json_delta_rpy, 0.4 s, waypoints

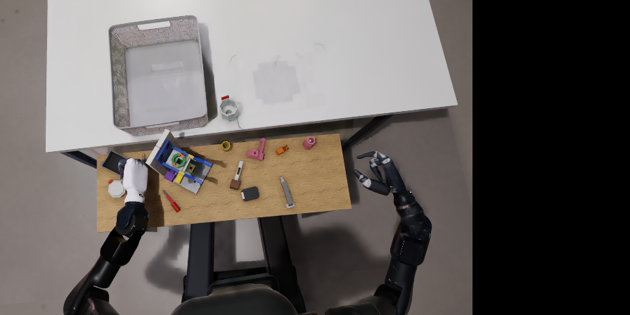R 335 -362 185, 29 91 31, 86 -39 34, 30, tips -55 88 160, -59 138 172, -48 91 112, -66 101 104, -85 106 97. L 474 292 1, 56 63 -54, 76 -65 2, 26, tips -5 95 162, -6 148 169, 13 109 112, 26 107 111, 47 108 113. Camera 208 -24 1061, 22 -3 -97, -16 -99 -1

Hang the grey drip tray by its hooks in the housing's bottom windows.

{"right": {"rotation": {"roll": 0.1, "pitch": 0.0, "yaw": 0.0}, "grip": 0.36, "thumb": {"thumb_x": 0.1, "thumb_y": 0.5, "thumb_z": -0.2}, "index": {"index_x": 0.0, "index_y": -0.4, "index_z": -0.1}, "middle": {"middle_x": 0.1, "middle_y": 0.0, "middle_z": -0.1}}, "left": {"position": {"x": -2.2, "y": -5.7, "z": -31.3}, "rotation": {"roll": -2.4, "pitch": 3.1, "yaw": 4.0}, "grip": 0.35, "index": {"index_x": 0.0, "index_y": -0.1, "index_z": 0.0}}}
